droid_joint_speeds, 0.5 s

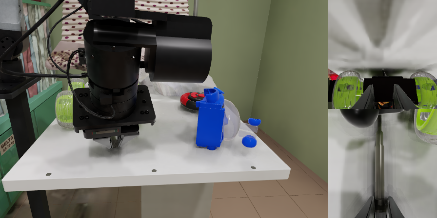R joints 3 110 62 -45 -29 -96, 305 -134 16, -7 49 -87, 99 14 0, 14. L joints 8 95 42 -37 45 -91, 255 144 41, 10 -70 -71, 99 15 -1, 21. Camera 332 -467 195, 14 92 -36, 99 -14 3

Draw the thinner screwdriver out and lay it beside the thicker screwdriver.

[0.02, 0.08, 0.10, -0.04, 0.02, -0.05, 1.00, 0.00, 0.00, 0.00, 0.00, 0.00, 0.00, 0.79]
